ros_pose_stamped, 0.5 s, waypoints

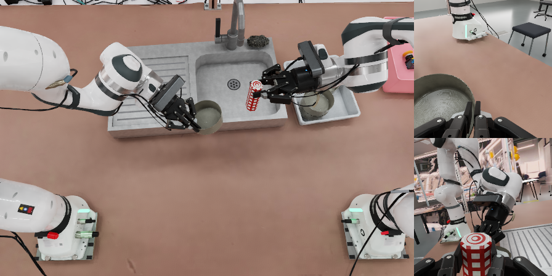R 332 -104 322, -16 98 -11, 98 14 -17, 38. L 266 74 192, -48 -71 -51, -83 56 0, 9. Camera -99 33 1037, 36 1 -93, 0 -100 -1
right_pose: {position: {x: 0.3322, y: -0.1044, z: 0.3221}, orientation: {x: -0.529, y: -0.523, z: -0.388, w: 0.544}}
right_gripper: {position: 0.0385}
left_pose: {position: {x: 0.2656, y: 0.0736, z: 0.1917}, orientation: {x: 0.406, y: -0.770, z: 0.231, w: 0.435}}
left_gripper: {position: 0.0085}

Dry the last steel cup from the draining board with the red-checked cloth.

right_pose: {position: {x: 0.3387, y: -0.0028, z: 0.3284}, orientation: {x: -0.517, y: -0.527, z: -0.385, w: 0.554}}
right_gripper: {position: 0.0000}
left_pose: {position: {x: 0.2655, y: 0.0725, z: 0.1911}, orientation: {x: 0.408, y: -0.770, z: 0.230, w: 0.434}}
left_gripper: {position: 0.0000}
